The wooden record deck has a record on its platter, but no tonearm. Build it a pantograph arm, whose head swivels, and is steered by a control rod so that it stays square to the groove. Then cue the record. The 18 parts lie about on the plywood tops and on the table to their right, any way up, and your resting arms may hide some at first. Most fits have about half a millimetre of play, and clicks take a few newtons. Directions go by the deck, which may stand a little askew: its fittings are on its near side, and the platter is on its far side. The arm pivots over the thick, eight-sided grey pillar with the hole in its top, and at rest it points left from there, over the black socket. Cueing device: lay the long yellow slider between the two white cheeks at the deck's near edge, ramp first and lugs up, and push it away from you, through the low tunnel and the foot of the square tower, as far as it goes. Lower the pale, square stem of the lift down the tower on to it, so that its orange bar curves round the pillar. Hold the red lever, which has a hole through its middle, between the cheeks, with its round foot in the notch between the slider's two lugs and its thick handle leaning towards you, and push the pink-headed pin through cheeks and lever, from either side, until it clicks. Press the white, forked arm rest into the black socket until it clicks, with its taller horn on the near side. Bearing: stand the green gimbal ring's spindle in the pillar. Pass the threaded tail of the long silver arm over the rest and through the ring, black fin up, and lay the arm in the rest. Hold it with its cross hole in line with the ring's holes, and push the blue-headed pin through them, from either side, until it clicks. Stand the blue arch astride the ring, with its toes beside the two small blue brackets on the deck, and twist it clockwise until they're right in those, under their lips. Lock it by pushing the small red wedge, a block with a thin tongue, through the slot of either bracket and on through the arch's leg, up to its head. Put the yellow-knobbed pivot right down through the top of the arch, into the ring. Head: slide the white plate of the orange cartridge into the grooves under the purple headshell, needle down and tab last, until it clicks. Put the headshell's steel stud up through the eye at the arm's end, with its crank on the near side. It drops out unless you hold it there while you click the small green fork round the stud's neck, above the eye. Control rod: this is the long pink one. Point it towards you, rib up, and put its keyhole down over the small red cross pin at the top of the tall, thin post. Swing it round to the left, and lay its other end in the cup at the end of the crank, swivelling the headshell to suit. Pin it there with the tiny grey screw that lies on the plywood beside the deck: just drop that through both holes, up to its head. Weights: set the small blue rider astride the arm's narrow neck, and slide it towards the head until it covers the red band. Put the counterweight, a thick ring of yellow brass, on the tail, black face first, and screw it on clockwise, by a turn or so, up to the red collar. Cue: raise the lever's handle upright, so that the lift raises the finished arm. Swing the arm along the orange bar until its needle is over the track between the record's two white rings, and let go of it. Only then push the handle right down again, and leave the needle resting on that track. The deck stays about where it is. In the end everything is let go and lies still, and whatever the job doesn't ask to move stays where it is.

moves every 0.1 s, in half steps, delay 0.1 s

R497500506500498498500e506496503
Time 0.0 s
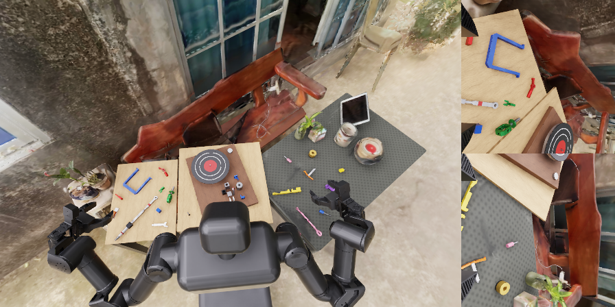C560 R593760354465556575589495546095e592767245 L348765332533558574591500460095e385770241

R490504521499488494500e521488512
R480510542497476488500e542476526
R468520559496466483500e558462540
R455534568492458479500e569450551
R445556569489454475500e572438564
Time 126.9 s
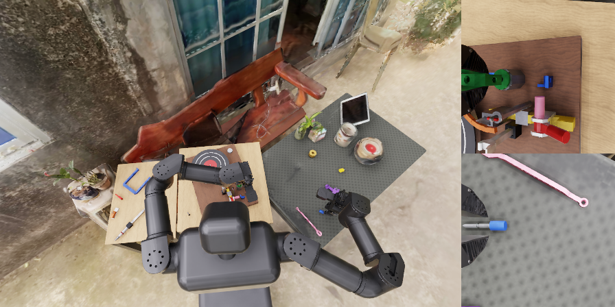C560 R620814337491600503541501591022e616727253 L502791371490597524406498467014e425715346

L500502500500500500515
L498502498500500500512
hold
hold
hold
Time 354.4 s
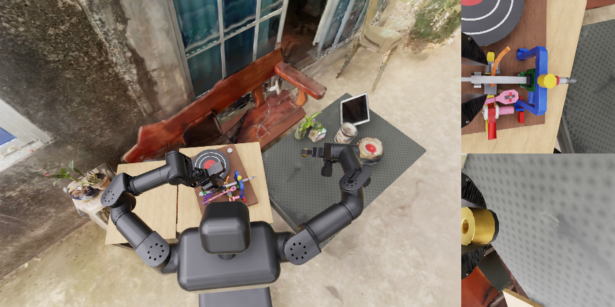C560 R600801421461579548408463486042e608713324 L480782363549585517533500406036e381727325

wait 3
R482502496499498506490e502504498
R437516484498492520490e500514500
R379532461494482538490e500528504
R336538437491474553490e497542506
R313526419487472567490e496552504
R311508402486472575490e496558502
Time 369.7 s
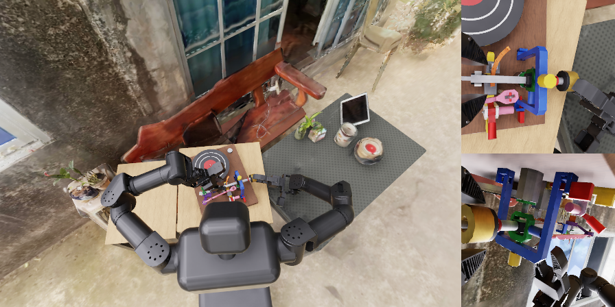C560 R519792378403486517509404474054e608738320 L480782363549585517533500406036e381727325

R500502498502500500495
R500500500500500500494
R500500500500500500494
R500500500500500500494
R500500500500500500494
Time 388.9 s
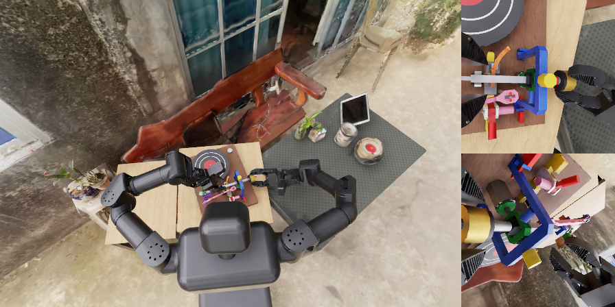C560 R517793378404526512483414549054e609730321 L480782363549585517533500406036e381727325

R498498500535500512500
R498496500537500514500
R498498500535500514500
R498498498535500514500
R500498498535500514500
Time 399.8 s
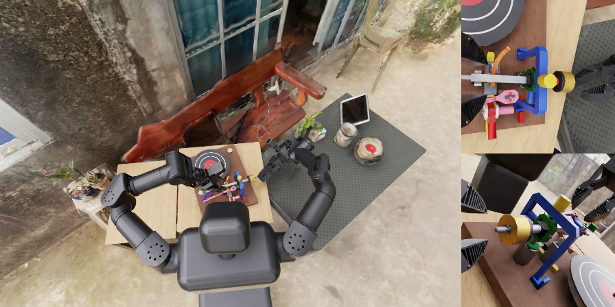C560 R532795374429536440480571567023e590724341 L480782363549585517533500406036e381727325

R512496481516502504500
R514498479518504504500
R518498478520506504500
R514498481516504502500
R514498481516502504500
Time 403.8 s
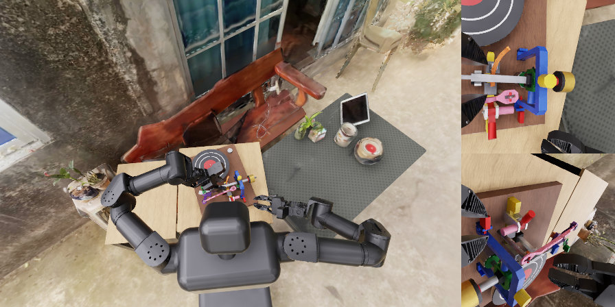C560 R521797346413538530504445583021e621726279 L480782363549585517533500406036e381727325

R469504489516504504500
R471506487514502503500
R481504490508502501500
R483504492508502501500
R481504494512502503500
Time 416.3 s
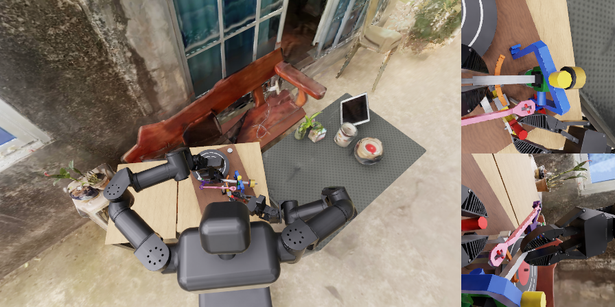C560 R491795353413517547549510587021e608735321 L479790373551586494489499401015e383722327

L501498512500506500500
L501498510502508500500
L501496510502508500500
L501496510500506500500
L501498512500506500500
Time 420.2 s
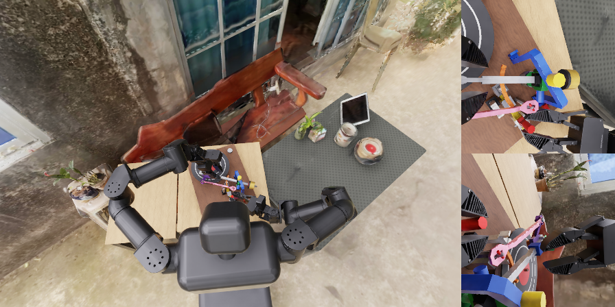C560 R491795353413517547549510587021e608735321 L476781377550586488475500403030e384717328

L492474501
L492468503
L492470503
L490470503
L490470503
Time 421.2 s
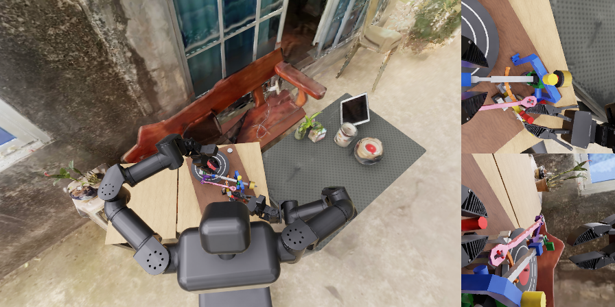C560 R491795353413517547549510587021e608735321 L472769378549586487475500403030e382712326

L490470503
L490470503
L494478503
L496490504
L498498500
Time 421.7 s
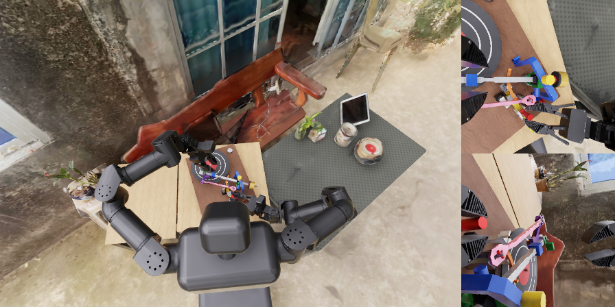C560 R491795353413517547549510587021e608735321 L470764379549586487475500403030e381709325

hold
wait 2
R498500498509498495500
R497502494517496490500
R493500491521496488500
R489494489521494490500
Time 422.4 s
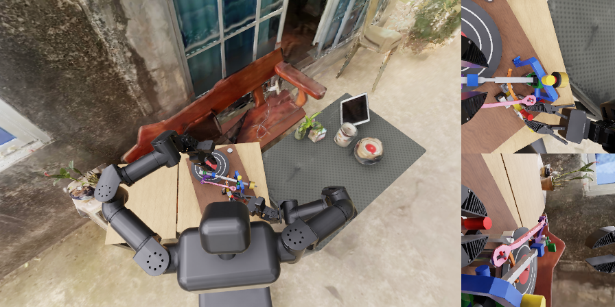C560 R491797353414518548549501587021e608735321 L470764379550586488475500403030e381709325

R494494483525492489500
R498492478532490485500
R498492482519494492500
R498494482517494492500
R498496480526492487500
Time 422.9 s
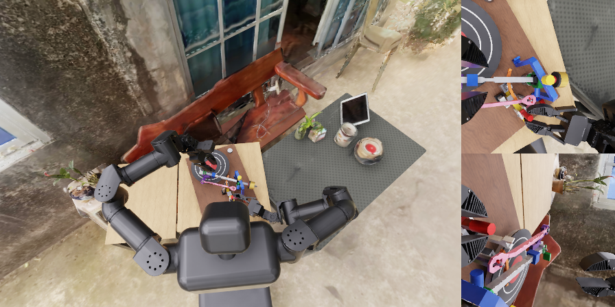C560 R492798351415518549545477586021e608734320 L470764379550586488475500403030e381709325

R498494484519492492500
R496496481519492492500
R498498482523492488500
R498496482519494490500
R498496484519494492500
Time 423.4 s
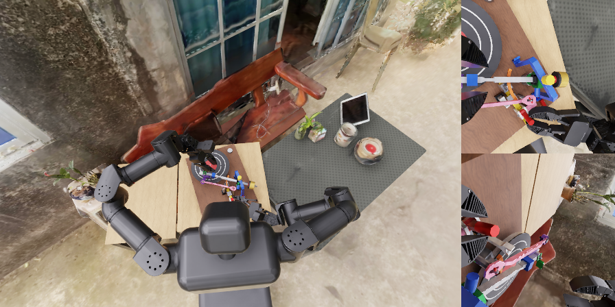C560 R493799349415518549537455581021e609733319 L470764379550586487475500403030e381709325

R498498484521492490500
R498498484519492490500
R497496486519492490500
R495496487519492490500
R495496487519494492500
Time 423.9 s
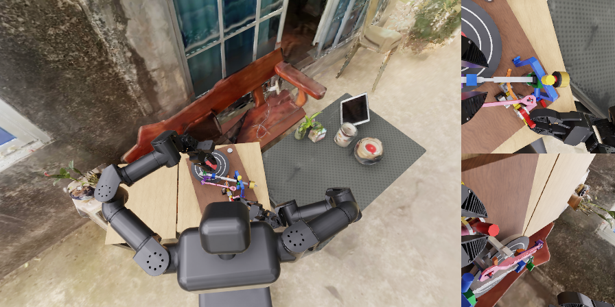C560 R495800347415518549528438573021e610732318 L470764379550586487475500403030e381709325

R495496487515496495500
R495496485513494493500
R493498485517492490500
R495498487519492490500
R493496487513494493500
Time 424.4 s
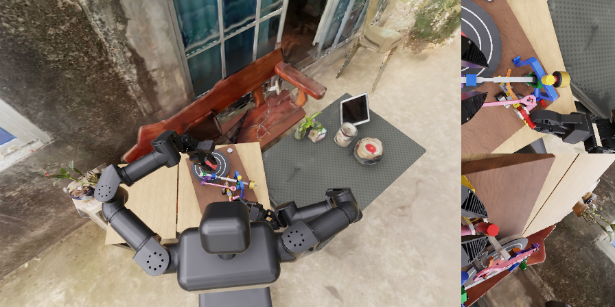C560 R495801347415518549520425563021e610731318 L470764379550586487475500403030e381709325

R493496487515494493500
R493496487521492490500
R495498487521494490500
R493496487521492490500
R493498487523492488500
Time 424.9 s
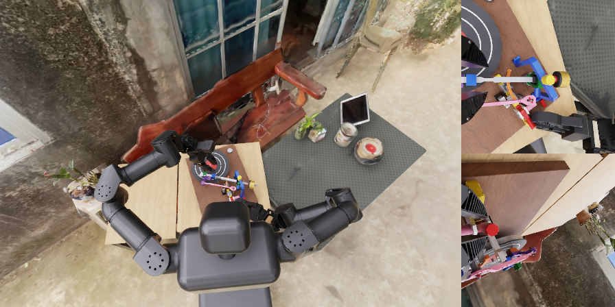C560 R496802346415518549510413548021e610731318 L470764379550586487475500403030e381709325

R493498487519494490500
R491496487509494495500
R491496487
R493496489
R493496487
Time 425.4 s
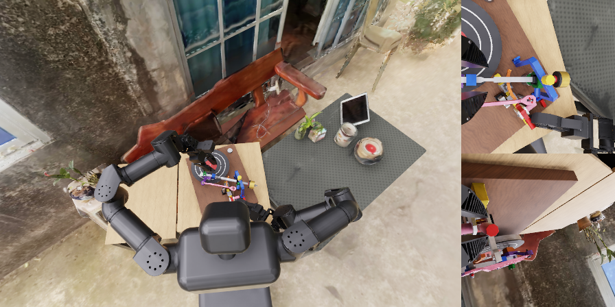C560 R496802346415518549504408540021e610731319 L470764379550586487475500403030e381709325

R493496487
R493496487
R491496489
R491496489
R493496491
R493496491
R495496491
R497498494
R497498494
R498500496
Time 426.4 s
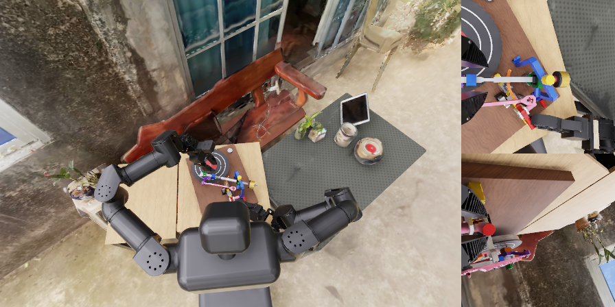C560 R496801345414518548504408540021e610731319 L470764379550586487475500403030e381709325

R498500496
hold
hold
R500502496
R500504496
R500504496
R500504496
R500504498
R500504498
R500504498
R500504498
R500504498
R500504498
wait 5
R500502498498500500507
R500502498498500500507
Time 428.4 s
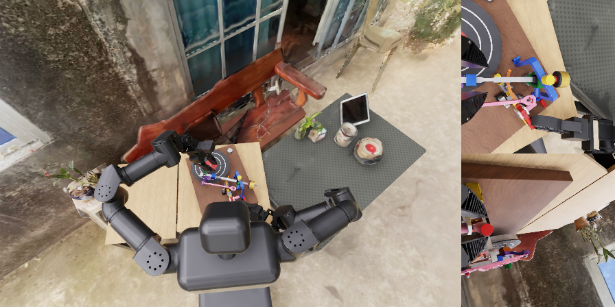C560 R495801345414517548504408540022e610732319 L470764379550586487475500403030e381709325

R500502498500500500506
hold
hold
hold
R506492497
R515484493
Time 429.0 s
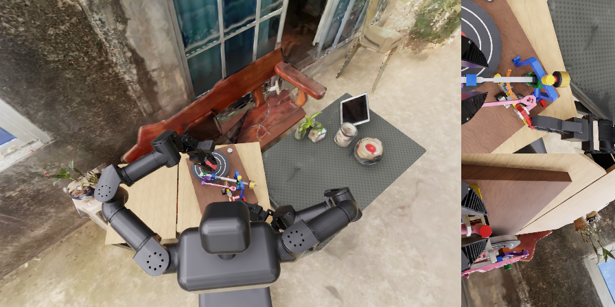C560 R495801344414517548504409540027e610731318 L470764379550586487475500403030e381709325

R519476492
R517470496
R515468495
R514470497
R515470495
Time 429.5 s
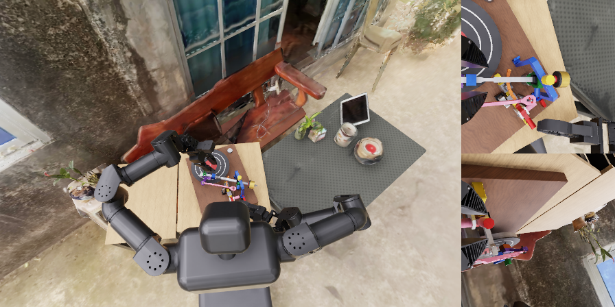C560 R500797342414518547503409541028e616728308 L470764379550586487475500403030e381709325

R515470495
R517470496
R516470498
R516468498
R514468497
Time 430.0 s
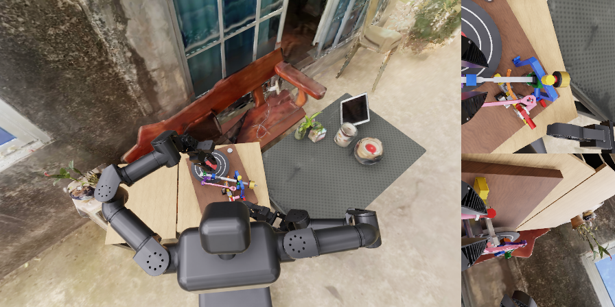C560 R504792339414519547503409542028e620726293 L470764379550586487475500403030e381709325

R508478505
R501486508
R499490506
R499492506
R500492504
R500492504
R499492506
R499492506
R500492504
R500492504
R499492506
R499492506
R500492504
R500492504
R500492504
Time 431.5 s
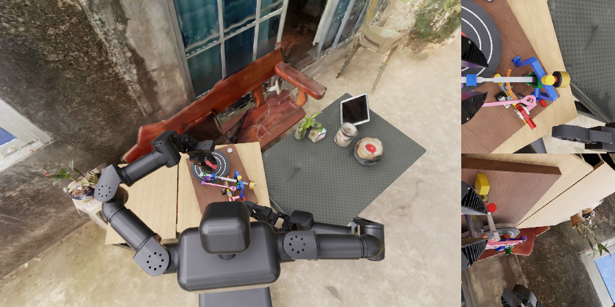C560 R505789338414518548504409541028e621727283 L470764379550586487475500403030e381709325

R498492504
R498492504
R500494504
R500496504
R500496504
R500496504
R500496504
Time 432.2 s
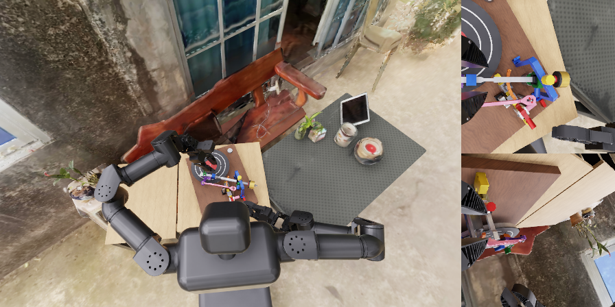C560 R505789338414518548504409541028e621727283 L470764379550586487475500403030e381709325

R500496504
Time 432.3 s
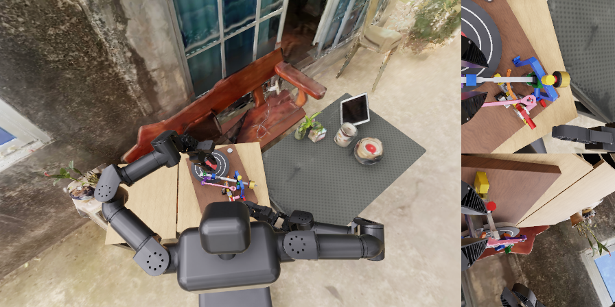C560 R505789339414518548504409541028e621727283 L470764379550586487475500403030e381709325

done
